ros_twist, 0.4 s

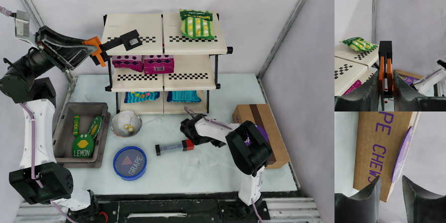R 287 -284 110, 40 -82 -41, 25 -33 91, 32. L 324 213 576, 36 -86 36, -93 -34 10, 17. Camera -129 18 925, 56 -2 -83, -2 -100 1

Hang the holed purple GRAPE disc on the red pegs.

right_twist: {linear: {x: 0.007, y: -0.012, z: -0.019}, angular: {x: -0.21, y: -0.17, z: -0.03}}
right_gripper: {position: 0.032}
left_twist: {linear: {x: 0.000, y: 0.000, z: 0.000}, angular: {x: 0.00, y: 0.00, z: 0.00}}
left_gripper: {position: 0.000}
